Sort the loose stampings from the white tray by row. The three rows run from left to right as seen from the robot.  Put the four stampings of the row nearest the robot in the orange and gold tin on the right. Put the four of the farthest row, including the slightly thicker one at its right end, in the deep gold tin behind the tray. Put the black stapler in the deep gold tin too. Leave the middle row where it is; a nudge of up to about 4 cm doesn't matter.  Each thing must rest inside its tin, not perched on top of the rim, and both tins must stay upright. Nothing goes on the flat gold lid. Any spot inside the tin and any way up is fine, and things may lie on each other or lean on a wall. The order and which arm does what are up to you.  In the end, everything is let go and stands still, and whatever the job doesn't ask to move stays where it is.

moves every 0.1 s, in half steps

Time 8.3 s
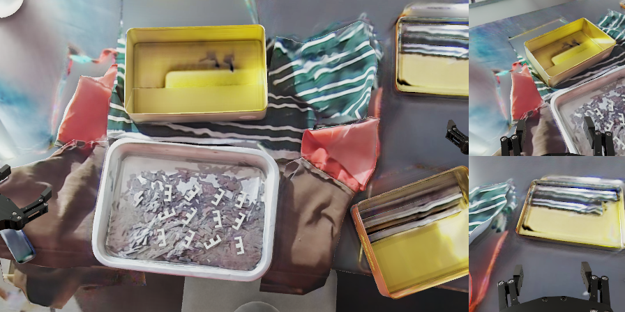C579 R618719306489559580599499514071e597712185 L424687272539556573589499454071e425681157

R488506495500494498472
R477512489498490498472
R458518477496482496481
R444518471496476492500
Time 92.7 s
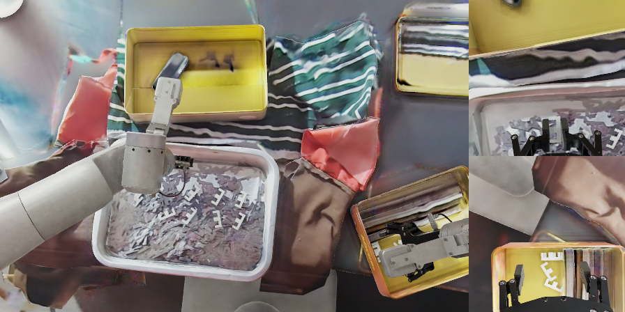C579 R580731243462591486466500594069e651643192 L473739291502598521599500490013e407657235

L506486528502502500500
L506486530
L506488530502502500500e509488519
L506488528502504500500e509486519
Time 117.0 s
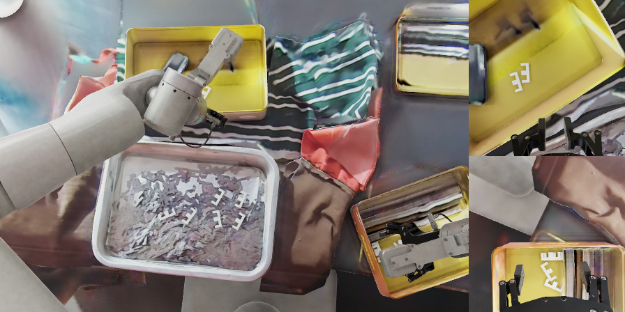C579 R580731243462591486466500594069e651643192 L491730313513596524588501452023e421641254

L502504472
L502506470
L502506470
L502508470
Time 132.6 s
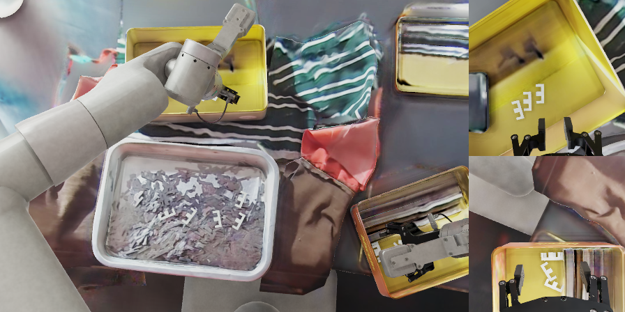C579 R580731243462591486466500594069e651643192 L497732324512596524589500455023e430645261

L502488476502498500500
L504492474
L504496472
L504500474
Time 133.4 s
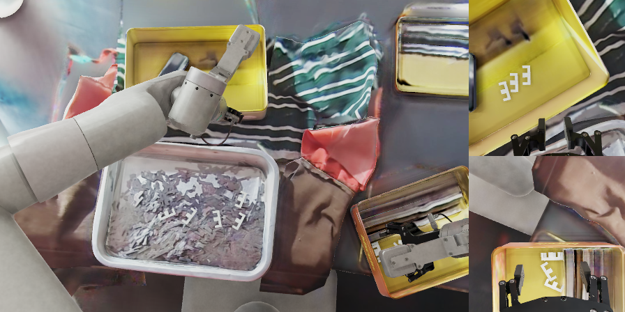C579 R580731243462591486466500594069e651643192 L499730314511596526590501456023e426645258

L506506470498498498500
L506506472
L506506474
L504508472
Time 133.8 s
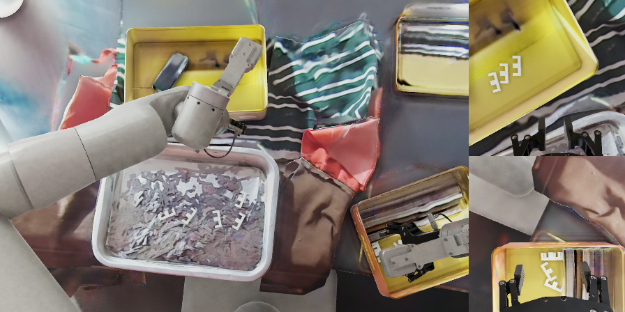C579 R580731243462591486466500594069e651643192 L500731308512596525590500457023e425647257

L502510470
L504512470e492522493
L504512472e494524492
L506510472500498500500
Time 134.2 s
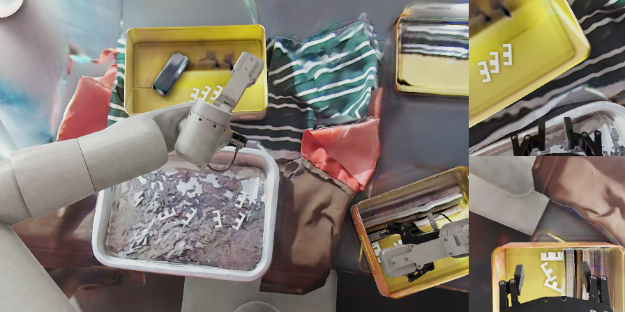C579 R580731243462591486466500594069e651643192 L501733303511596525590501457023e423649256

L506508474
L506510472
L504512470
L502510472
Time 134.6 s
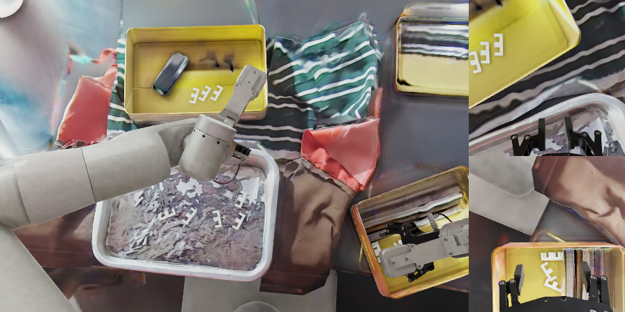C579 R580731243462591486466500594069e651643192 L502734298511596526591501458023e423650255

L504510472
L504512472498498500500
L504512472
L504512472
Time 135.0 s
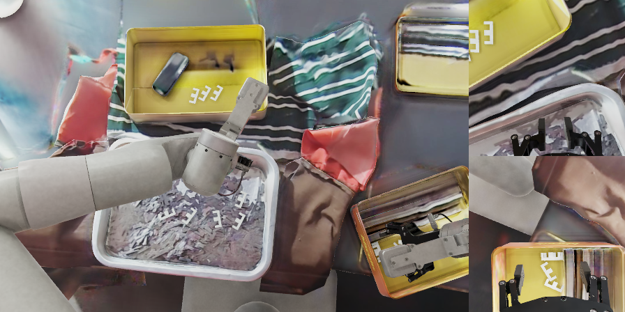C579 R580731243462591486466500594069e651643192 L503736292511596525591500458023e422652255

L504512470
L502512470
L502512472
L502512472
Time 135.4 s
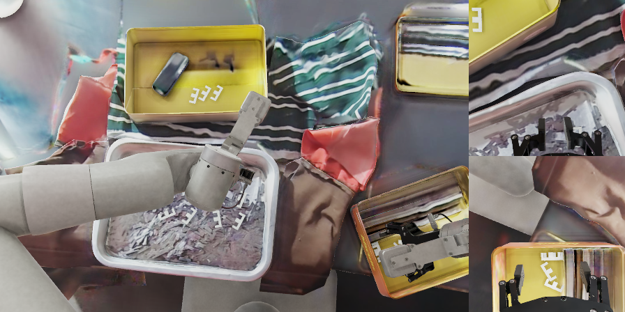C579 R580731243462591486466500594069e651643192 L504738287511596525591500458023e422653255

L504512472500498500500
L504512472
L504512472
L503508480
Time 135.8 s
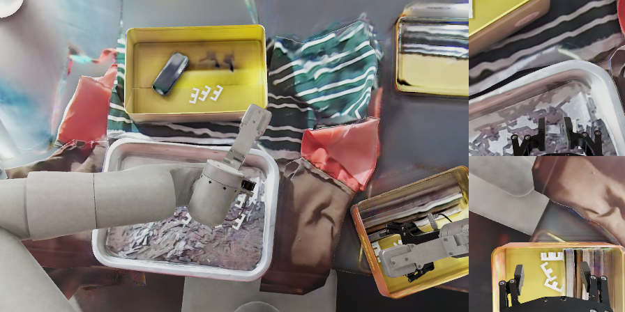C579 R580731243462591486466500594069e651643192 L505740282511596526591500459023e422655254

L505506482
L505508482
L505508480
L503508482
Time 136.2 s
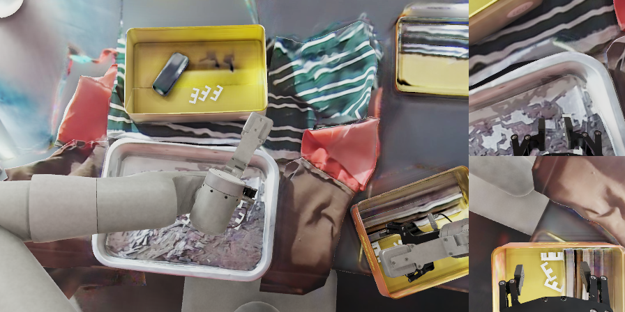C579 R580731243462591486466500594069e651643192 L505741279511596526591500459023e422656254

L503508482
L503508482
L503506484e506490508
L503504488e509488509
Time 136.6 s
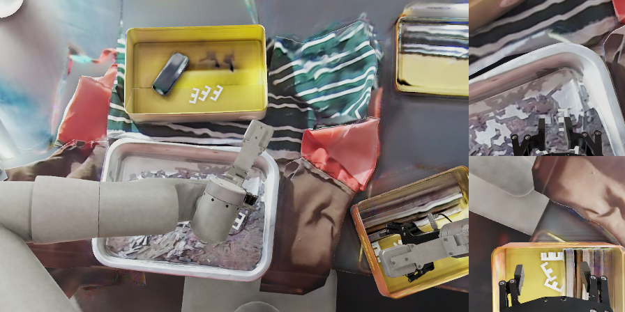C579 R580731243462591486466500594069e651643192 L506742276511596525591500460023e423656255

L503502490
L503504490
L503504490500498500500
L503504490
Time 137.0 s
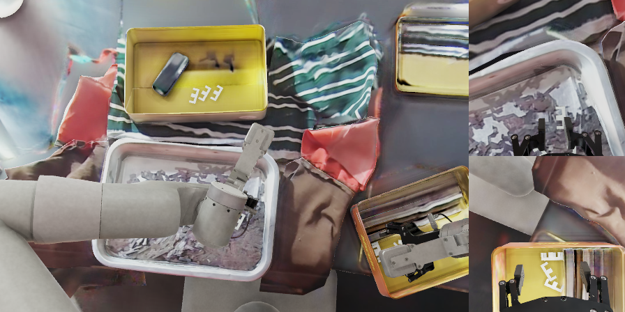C579 R580731243462591486466500594069e651643192 L506742275511596526592500460023e424655255

L503504488
L501504492e506488508
L501504492e507484510
L502502494
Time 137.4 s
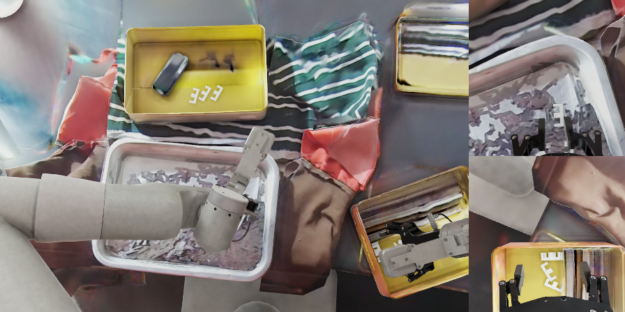C579 R580731243462591486466500594069e651643192 L506743273511596526592500461023e425654256

L501502492
L501502492
L501504492
L501504492
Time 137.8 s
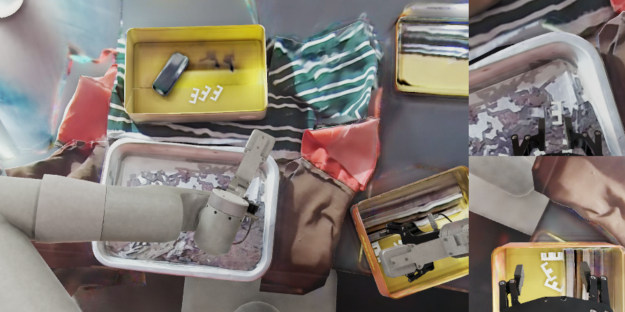C579 R580731243462591486466500594069e651643192 L507743272511596526592500460023e425654256

L503504492
L503504492e508490507
L501504492e508488507
L500500496
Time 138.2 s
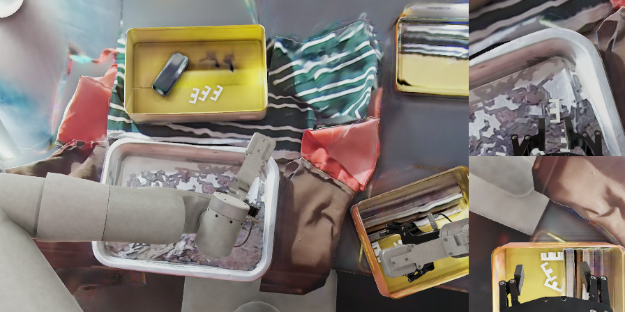C579 R580731243462591486466500594069e651643192 L507744271511596526592501460023e426653257

hold
hold
hold
L504510504
L506516508
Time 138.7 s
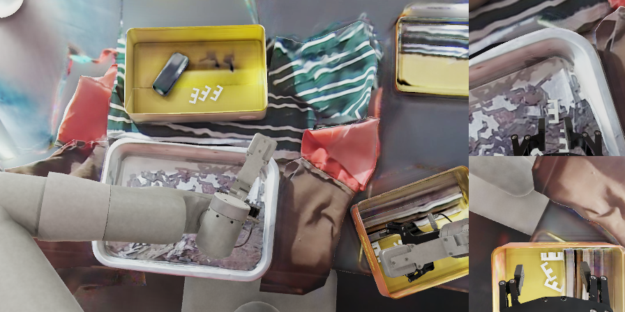C579 R580731243462591486466500594069e651643192 L508745271511596526592500460023e426653258

L505522512
L503524510
L500524506
L500524504
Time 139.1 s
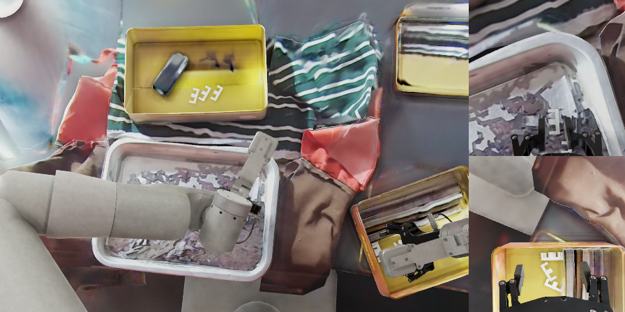C579 R580731243462591486466500594069e651643192 L508749273511596526592500460023e428655258

L500516502
L498512500
L498512502
L498512502
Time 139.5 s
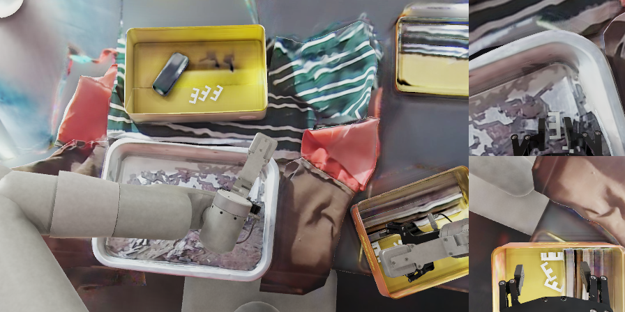C579 R580731243462591486466500594069e651643192 L508751273511596526592500460023e428656259

L500510502
L500508500
L500508502
L498506502500500500490
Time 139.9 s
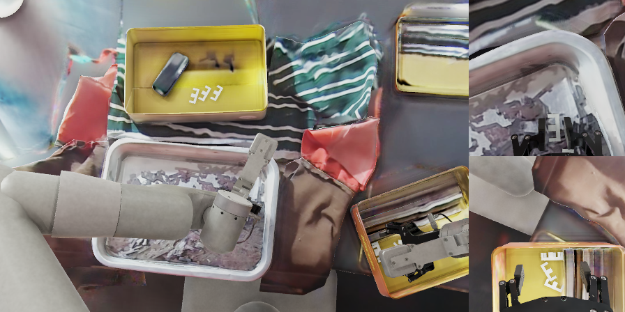C579 R580731243462591486466500594069e651643192 L509752273511596526592500460021e429656259

L498506500500500500490
L496498500500498502493e502490504
L496488502e500486504
L498478502
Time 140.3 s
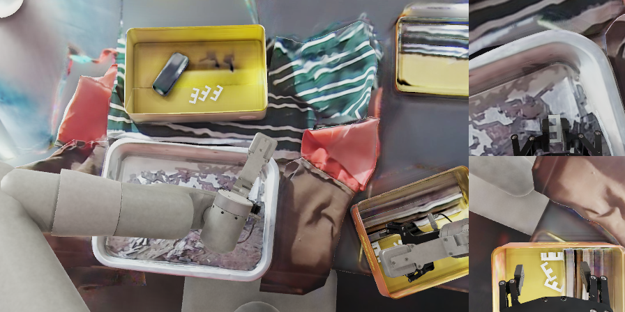C579 R580731243462591486466500594069e651643192 L508751273510596525592501461014e429655259

L500476502
L500474504
L500476504
L500484502
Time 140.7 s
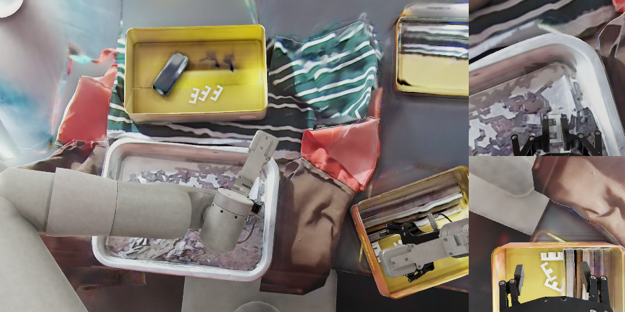C579 R580731243462591486466500594069e651643192 L508747273510596525592501461014e428653259

L500494502
hold
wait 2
L499496508
L499494512
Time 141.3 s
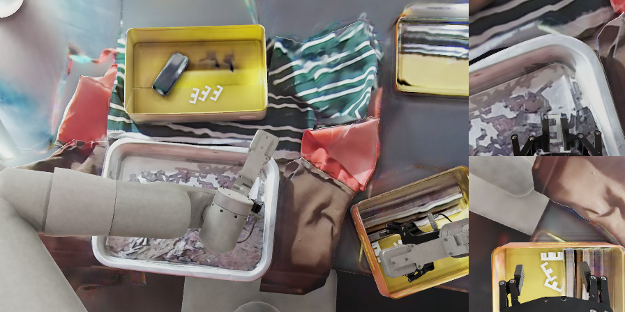C579 R580731243462591486466500594069e651643192 L508746273510596525592501460014e428652259

L497490522
L496488526
L496486530
L498486530
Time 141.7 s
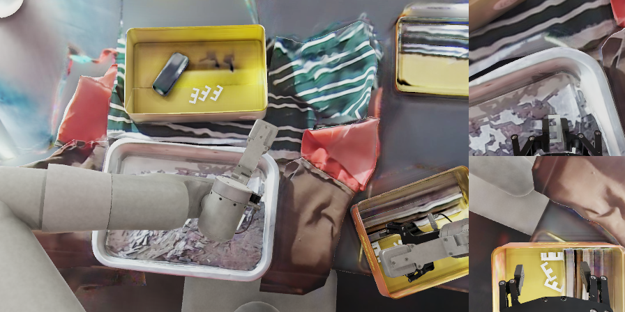C579 R580731243462591486466500594069e651643192 L508744277510596525592501460014e427651259

L496486530
L496486530
L496486530
L496486530
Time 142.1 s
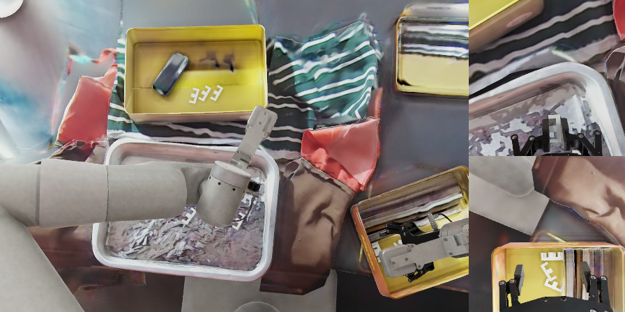C579 R580731243462591486466500594069e651643192 L507741283510596525592501460014e427649259

L496486530e494502494
L496486530e494506494
L496490526
L496490526
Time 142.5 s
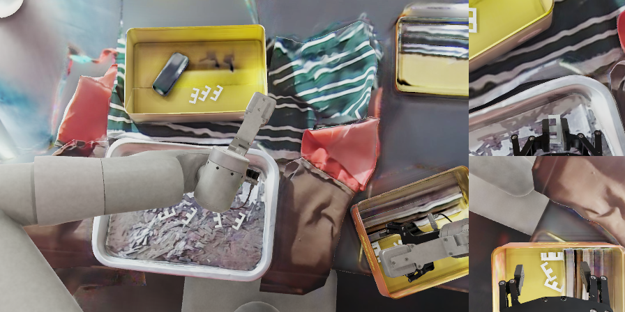C579 R580731243462591486466500594069e651643192 L507739287510596525592501460014e426649258

L496488528
L496486530
L496486530
L498488530
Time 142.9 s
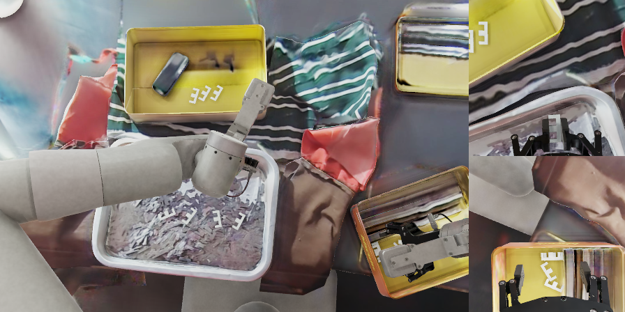C579 R580731243462591486466500594069e651643192 L506736293510596525592501460014e426647258

L498488530e498508498
L498488530e498510498
L496492528
L496490528
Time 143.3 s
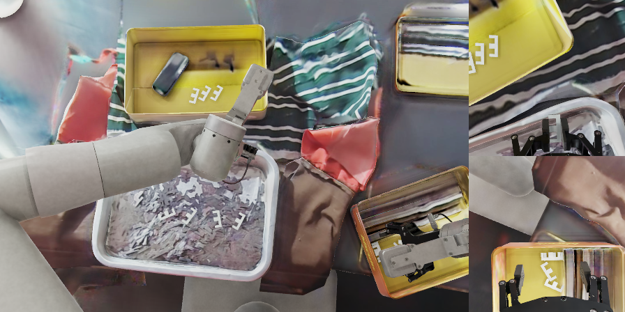C579 R580731243462591486466500594069e651643192 L505734299510596525592501460014e426648258

L498490528
L500490530
L498490530
L498490530e502510500
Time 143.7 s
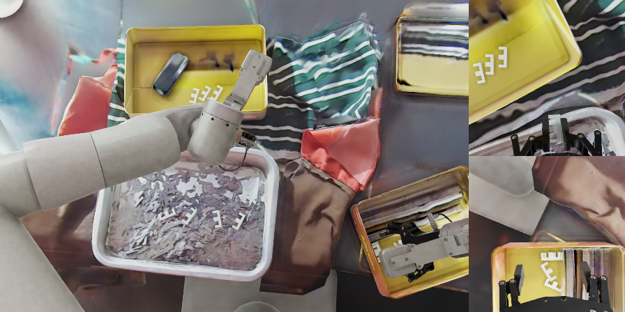C579 R580731243462591486466500594069e651643192 L504732304510596525592501460014e427647259

L498490530e502514500
L498494528
L498494528
L498496528
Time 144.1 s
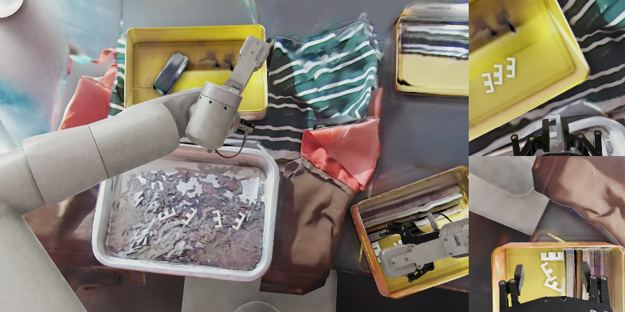C579 R580731243462591486466500594069e651643192 L504731310510596525592501461014e428648260

L498496530
L498496532
L498496532e508516503
L498498530e508520501
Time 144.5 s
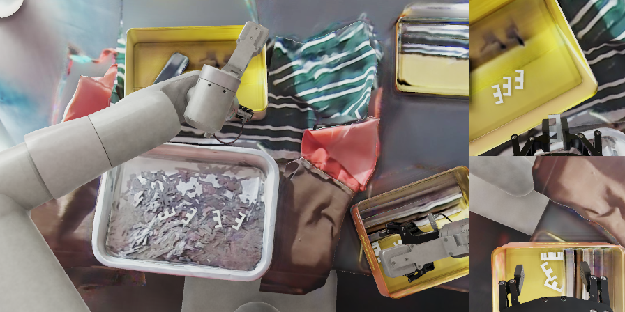C579 R580731243462591486466500594069e651643192 L503729315510596526592501460014e429649260

L498506526
L498506528
L498508528
L498512526
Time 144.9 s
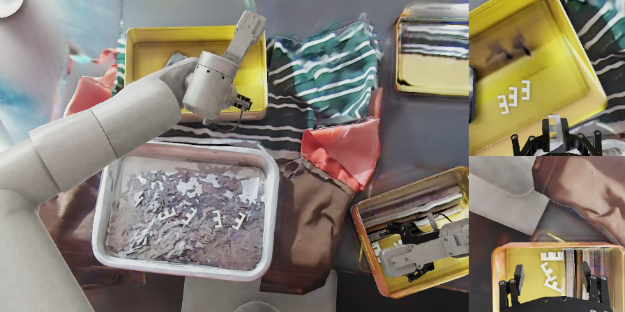C579 R580731243462591486466500594069e651643192 L502731322510596526592501460014e432651262

L498516524
L498518524
L499520522
L499522518
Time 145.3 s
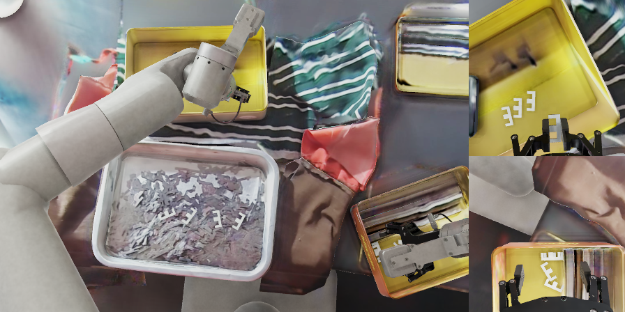C579 R580731243462591486466500594069e651643192 L502734326510596526592501461014e434653263

L499524516
L499524516
L499526512
L497530510
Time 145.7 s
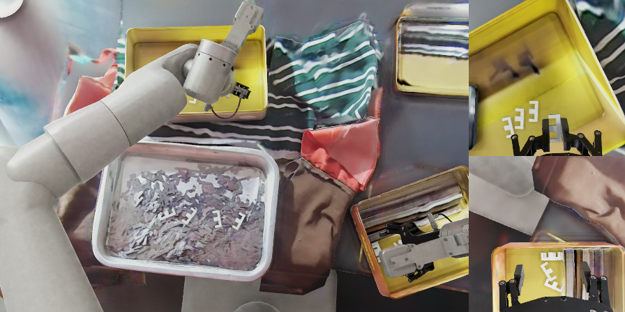C579 R580731243462591486466500594069e651643192 L502739330511596526592500461014e436655264

L497532510
L497530508
L498520504
L498518504
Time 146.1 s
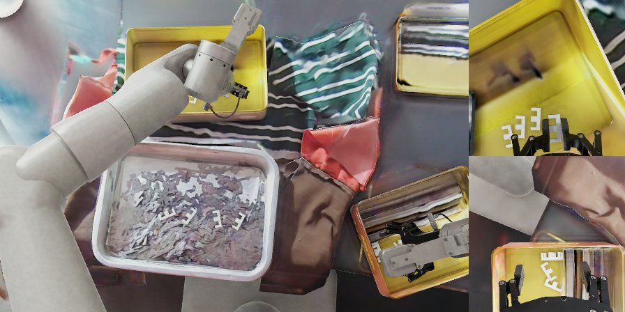C579 R580731243462591486466500594069e651643192 L501743331511596526592500461014e438657264

L500520506
L498522504
L498520502
L498520504
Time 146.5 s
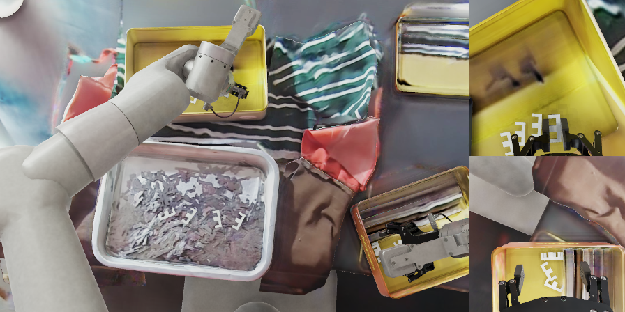C579 R580731243462591486466500594069e651643192 L501746332511596526592500461014e440658264

L500520504
L500514502
L498514502
L498514502
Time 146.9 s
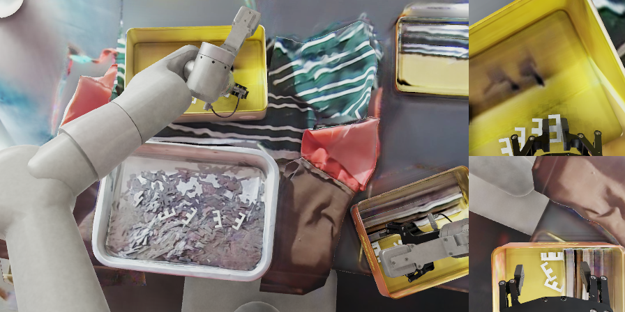C579 R580731243462591486466500594069e651643192 L501749333511596526592500461014e441659265

L498512500
L500506500498500500510
L500504500500500500510
L500494500500500500507
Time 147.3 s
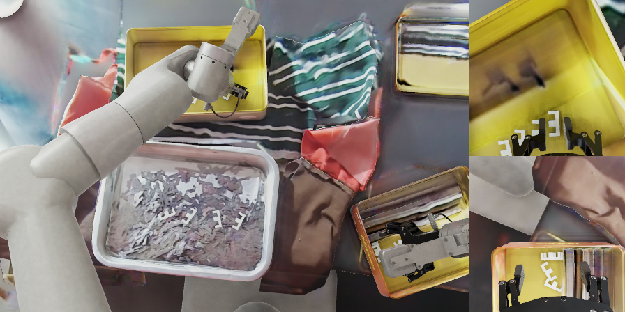C579 R580731243462591486466500594069e651643192 L501750333511596525592500461022e441659265

L500486498e498482504
L498476500e496478504
L498472502
L498484502
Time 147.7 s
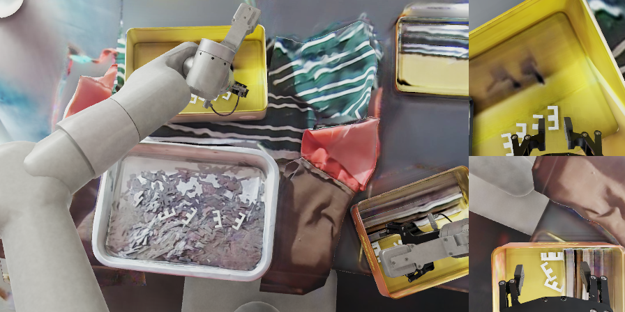C579 R580731243462591486466500594069e651643192 L501746333511596525592500461023e440656265

L500494502
hold
hold
L498494500
L498488500
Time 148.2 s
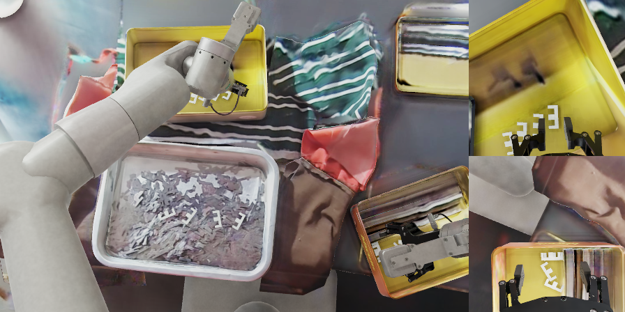C579 R580731243462591486466500594069e651643192 L501745333511596525592500461023e440656265

L500480500
L500476498
L500474498
L500474498
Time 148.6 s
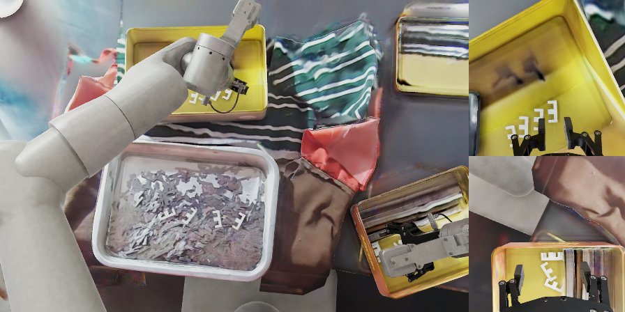C579 R580731243462591486466500594069e651643192 L501741333511596525592500461023e439654265

L500474500
L498474500
L498474500500502500540
L500472498500502500540
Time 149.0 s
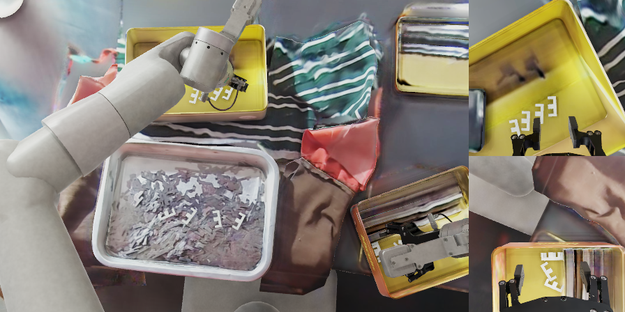C579 R580731243462591486466500594069e651643192 L501735332511596525592500460044e437651265

L500472498500500500536
L500474500502500500517
L498474500502500500507
L498474498e496478500
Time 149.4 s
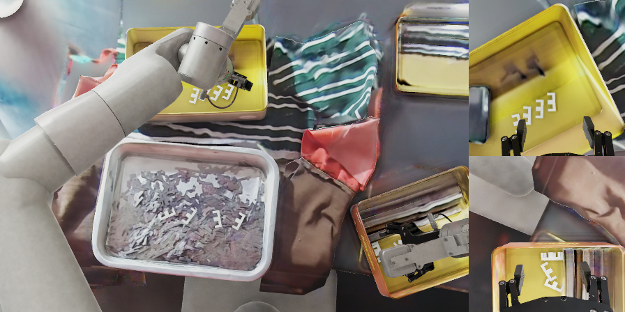C579 R580731243462591486466500594069e651643192 L501730332511596525592500460070e436649264

L500482500e498482500
L498494502
hold
hold
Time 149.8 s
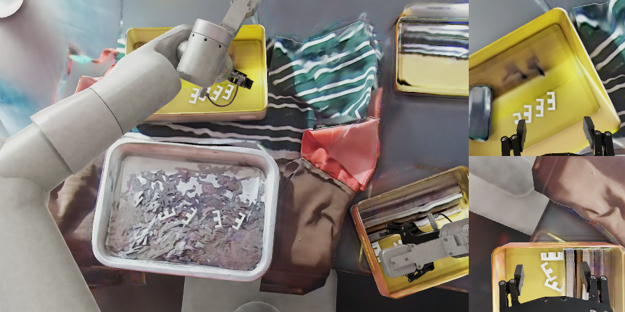C579 R580731243462591486466500594069e651643192 L501728332511596526592500460070e436647264

hold
hold
hold
hold
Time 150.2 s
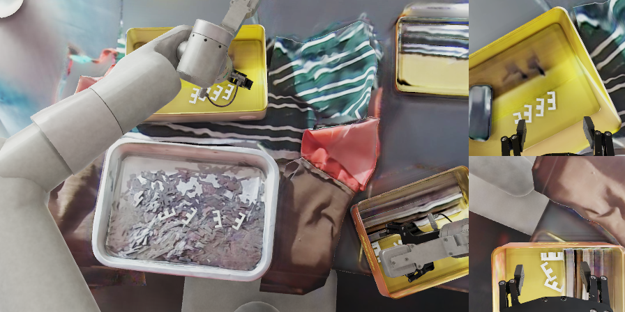C579 R580731243462591486466500594069e651643192 L501728332511596526592500460070e436647264

hold
hold
hold
hold
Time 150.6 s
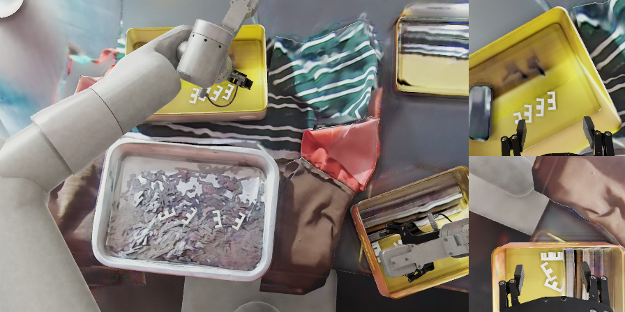C579 R580731243462591486466500594069e651643192 L501728332511596526592500460070e436647264

hold
hold
hold
hold
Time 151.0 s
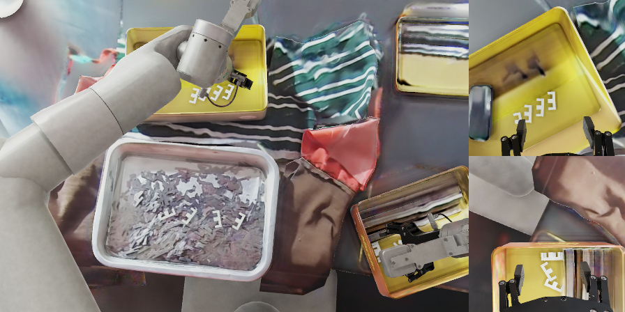C579 R580731243462591486466500594069e651643192 L501728332511596526592500460070e436647264

done
